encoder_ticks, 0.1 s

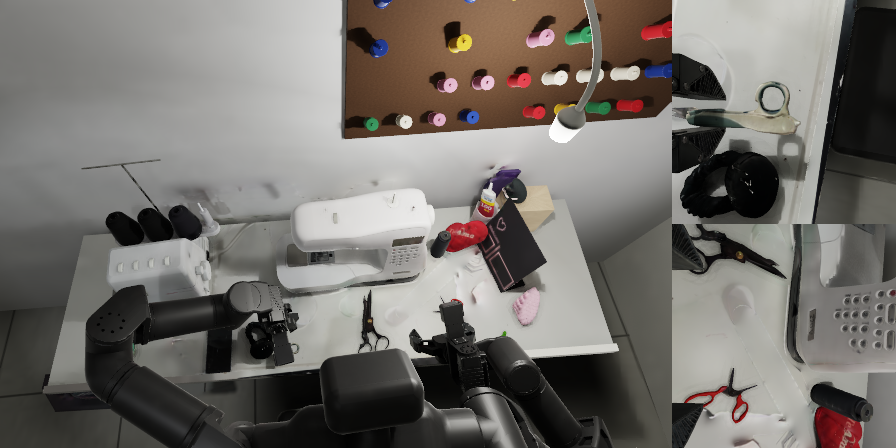R joints 29 -43 -21 -158 -121 63 -81, 268 -224 167, 56 8 -83, 15 -99 1, 108. L joints -109 56 -134 -130 -19 -3 -60, 302 185 76, 1 -1 -100, -20 98 -1, 27. Camera 20 45 1293, 45 -2 -89, -5 -100 -1
2374,1554,1806,248,668,2766,1127,108,806,2686,523,570,1830,2011,1363,27

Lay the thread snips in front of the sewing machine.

2374,1554,1806,248,668,2766,1127,108,838,2620,530,596,1822,2009,1379,0
